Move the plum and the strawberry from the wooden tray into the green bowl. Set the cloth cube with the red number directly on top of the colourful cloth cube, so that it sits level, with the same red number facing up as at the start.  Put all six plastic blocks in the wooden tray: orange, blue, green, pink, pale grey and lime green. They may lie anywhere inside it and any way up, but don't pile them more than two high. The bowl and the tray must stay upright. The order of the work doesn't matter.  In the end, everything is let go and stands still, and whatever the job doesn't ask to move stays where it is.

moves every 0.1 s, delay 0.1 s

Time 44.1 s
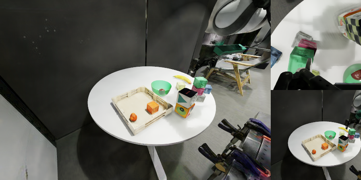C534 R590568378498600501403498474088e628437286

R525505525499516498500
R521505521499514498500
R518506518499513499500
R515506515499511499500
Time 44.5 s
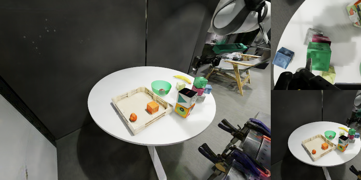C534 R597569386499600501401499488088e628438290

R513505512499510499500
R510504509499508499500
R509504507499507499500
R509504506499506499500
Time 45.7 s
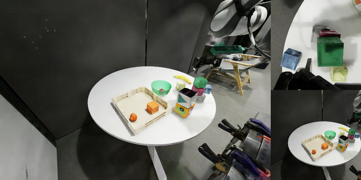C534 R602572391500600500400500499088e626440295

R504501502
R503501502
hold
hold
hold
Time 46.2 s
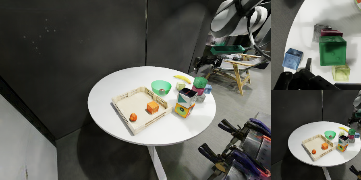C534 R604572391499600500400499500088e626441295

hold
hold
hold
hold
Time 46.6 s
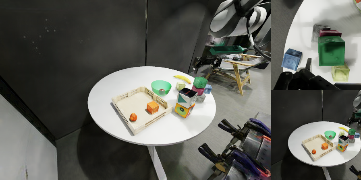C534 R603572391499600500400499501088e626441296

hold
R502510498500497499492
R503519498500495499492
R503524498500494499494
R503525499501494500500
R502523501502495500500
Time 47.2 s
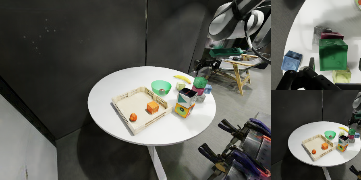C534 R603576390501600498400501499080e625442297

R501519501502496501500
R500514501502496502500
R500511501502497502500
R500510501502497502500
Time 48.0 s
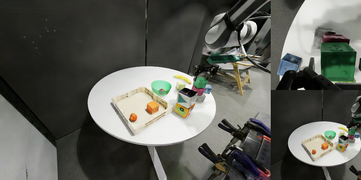C534 R604584390501600498400501498080e623444302

R500505501502497502500
R500503502503497502500
R499501502503497502500
R499501501502498501500
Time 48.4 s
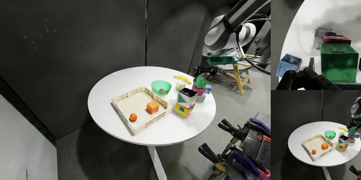C534 R604585390501600498400501498080e622445303

R500501500502498501500
R500502500502498501500
R500502499
R501501498
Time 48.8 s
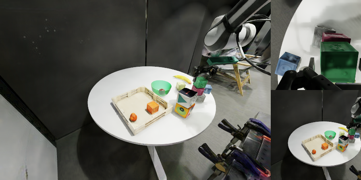C534 R604585391500600499400500496080e622445303

hold
hold
hold
hold
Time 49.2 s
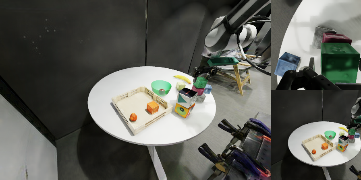C534 R604586391500600500400500495080e622445303

R500498499500500500460
R500497499500500500460
R500496499500500500460
R500496499500500500460
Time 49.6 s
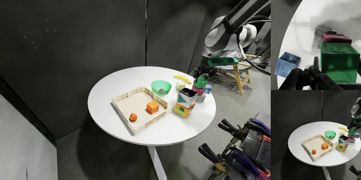C534 R604586391500600500400500495062e622445303

R500495499500500500460
R500496499500500500460
R500482499499500500460
R500468498499500500460
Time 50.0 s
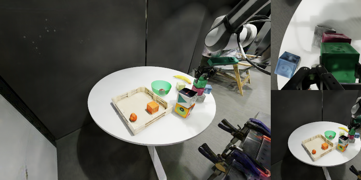C534 R604585391500600500400500495048e623445302

R485465496499498500490
R471468494499496499490
R462475493499494498490
R456485492498494497490
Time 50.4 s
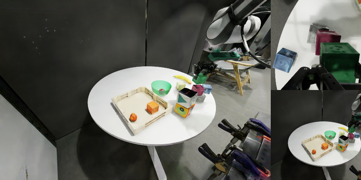C534 R599577391497600501400498493048e624442298

R455492493498495497490
R456496495498495496490
R456500498499496496490
R456503500499496495490
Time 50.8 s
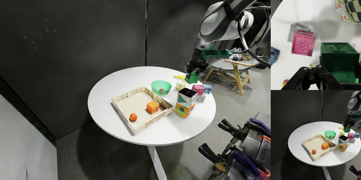C534 R584574387496600501401496485048e621442296

R456505501499496495490
R455508501499496495490
R455509502499496495490
R455509502499496495490
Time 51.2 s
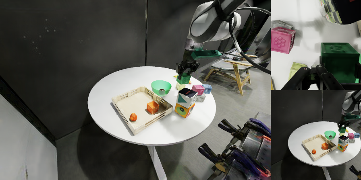C534 R570575385496600501402496479048e617444297

R455510502499496495490
R454510503499496495490
R454510503499497495490
R454511503499497495490
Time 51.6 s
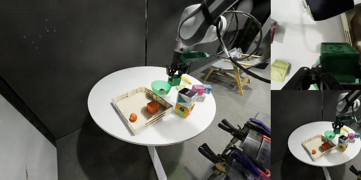C534 R556576384496600501404496472048e611447299

R454512503499497495490
R454513503499497495490
R454514503500496495490
R453515503500496495490
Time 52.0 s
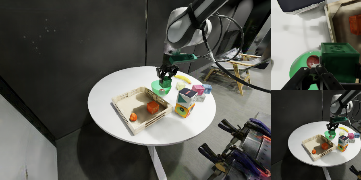C534 R542578382495600500406496467048e605451301

R454516503500497495490
R453516503500497495490
R453517504500497494490
R454518504500497494490
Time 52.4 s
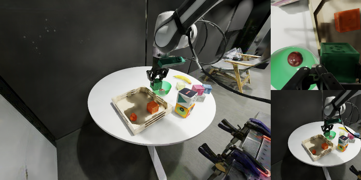C534 R527581380495600500408496461048e599456303

R453519505500497495490
R453521505500497495490
R454521505501497495490
R454523505501497495490
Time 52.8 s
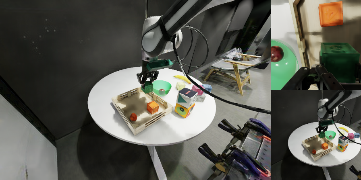C534 R513584379496600499410496456048e592464306

R454524504501497495490
R454525504501497495490
R455528505501497495490
R456531506501497495490
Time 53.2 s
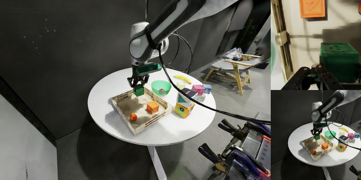C534 R500589377496600499413496451048e585473308

R458532506502498496490
R464534507502498496490
R470534507502499496490
R477531508502500496490
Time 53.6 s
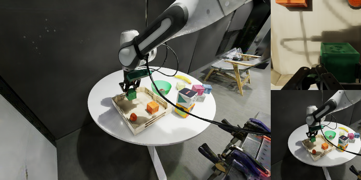C534 R488596376496600498416496446048e578485309

R486523508502501496490
R491520508502502496490
R495518507501503496490
R497518506501503496490
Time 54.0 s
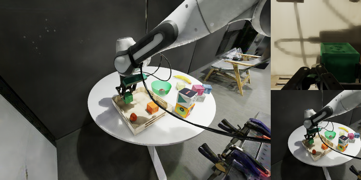C534 R483602377496600498417496444048e575495310

R499516506501503496490
R500516505502503496490
R502515504502503496490
R503515504502503496490
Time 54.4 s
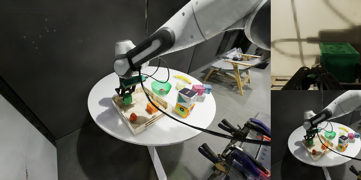C534 R481605377496600498417496444048e574499310

R503515504502503496490
R502515504502503496490
R502513504502503496490
R502511504502503496490
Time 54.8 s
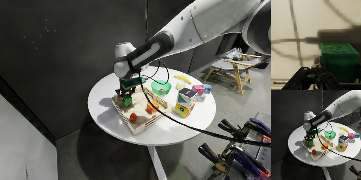C534 R481608377497600498417496444048e574501311

R503508504502503496490
R503507504502503496490
R504506504502503496490
R504506504502503496490
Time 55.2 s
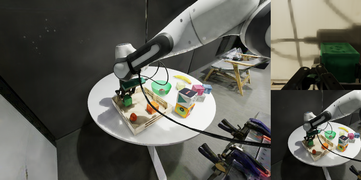C534 R481609377497600498417497444048e574502311

R503506503501503497490
R501505502501502498490
R500502501
hold
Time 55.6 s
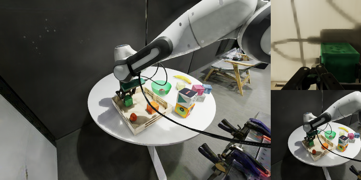C534 R482610378500600500416500446048e574504311

hold
hold
hold
hold
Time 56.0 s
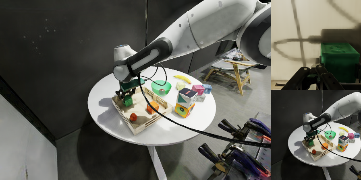C534 R482610378500600500416500446048e574505311

hold
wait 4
R501499499499500500525
R501499499499500500525
R501498499499500500525
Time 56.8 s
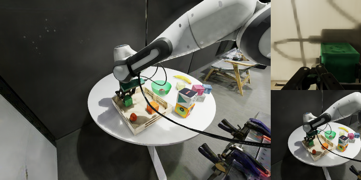C534 R482610378500600500416500446052e573505311

R501497500500500500518
R501483499500500500509
R501469498
R504462490499508500500
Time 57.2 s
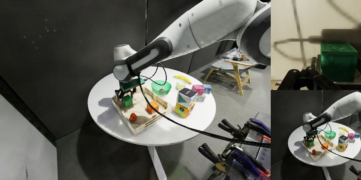C534 R481609378500600500416500446074e574504311

R508460481499516499500
R513469472499523499500
R516478466499526499500
R518487463499528499500
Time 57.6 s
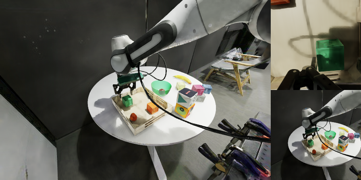C534 R481599375500600500409500459074e574495308

R518492464499529501500
R519496465500529501500
R519497466500529502500
R519498466500529502500
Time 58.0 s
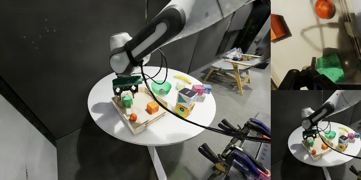C534 R484597365502600500401502485074e575484303

R518498466500529502500
R517499466500529502500
R515499469501528502500
R512499477501522502500
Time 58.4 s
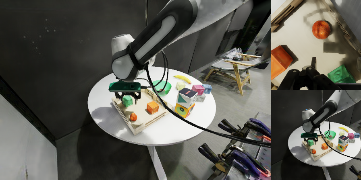C534 R488598355502600499401503513074e575477297

R511498481501519503500
R509498484500517503500
R508498487500515503500
R506498490500512503500
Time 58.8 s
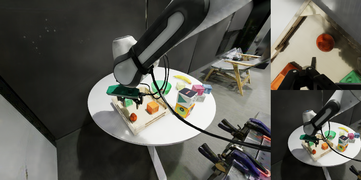C534 R491598349503600500405503530074e575473293

R504498491501511503500
R503498492501511503500
R503498491501511503500
R502498491500509503500
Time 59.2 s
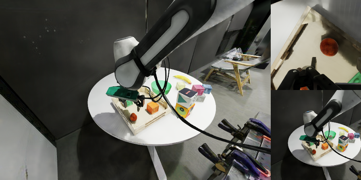C534 R492599346503600500408503539074e576471291

R502498492500508503500
R501498495500506503500
R501497498501504503500
R500497500501503504500
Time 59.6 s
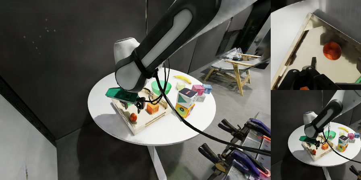C534 R493599343503600499410503544074e576470290

R499497500501503504500
R499496500500503503500
R499496500500503503500
R499496500500502502500
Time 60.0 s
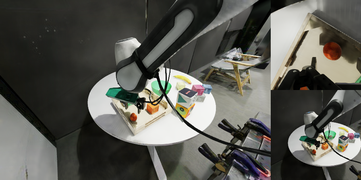C534 R493599343502600500411502545074e576470289

R500498500
hold
hold
hold
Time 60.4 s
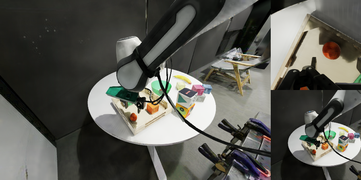C534 R493598343500600500412501547074e576469289

hold
hold
hold
R499511501500499500483
R499520501500499500483
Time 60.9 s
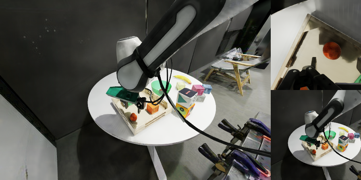C534 R493599343501600500412501547072e576469289

R498521501500499500486
R497526501
R496527501
R495524501
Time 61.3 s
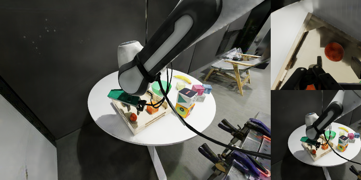C534 R494603343501600500412501547056e575471289

R494522501
R493520501
R492518501
R492517502
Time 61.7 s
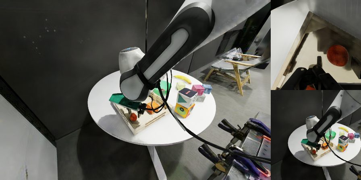C534 R495607343501600500412501547056e574473289

R492517502
R491514503
R491514503
R490513503
